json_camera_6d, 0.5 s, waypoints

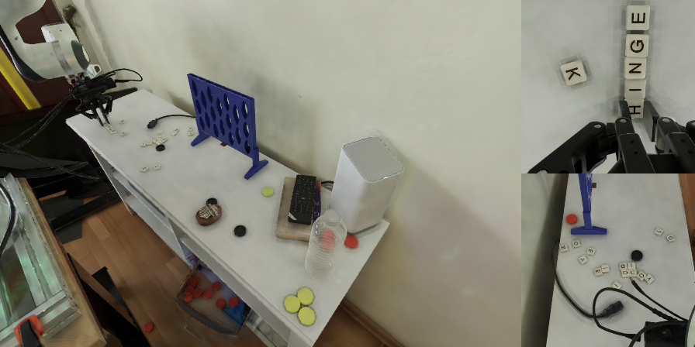R -627 -209 1040, 2 72 69, -70 50 -50, 17. Camera 569, -3 -72 -69
{"arm": {"position": [-0.627, -0.209, 1.040], "rotation": [0.711, 0.474, -0.519, -0.703, 0.502, -0.504], "gripper": 0.017}}

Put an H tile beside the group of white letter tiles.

{"arm": {"position": [-0.627, -0.210, 1.041], "rotation": [0.711, 0.474, -0.519, -0.702, 0.503, -0.504], "gripper": 0.030}}
